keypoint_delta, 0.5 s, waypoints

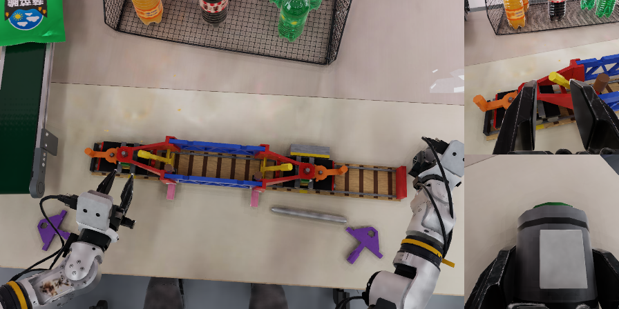R 419 828 208, 39 70 59, 84 0 -55, 52. L -195 712 150, 24 27 93, 96 6 -26, 26. Camera 850, 0 97 26, 100 0 0

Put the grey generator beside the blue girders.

R500476500534501476465500521 L500500500504500499496500501
